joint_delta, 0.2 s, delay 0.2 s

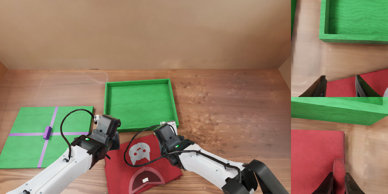R joints 34 97 46 -15 21 20, 322 -110 28, 49 -10 -86, 11 -98 17, 11. L joints -25 86 48 -28 -15 -27, 319 156 86, 47 6 -88, 12 -99 0, 33. Camera 62 5 783, 55 0 -83, -1 -100 0

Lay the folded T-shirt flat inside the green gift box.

R500500500500500500489 L448408414451434329501
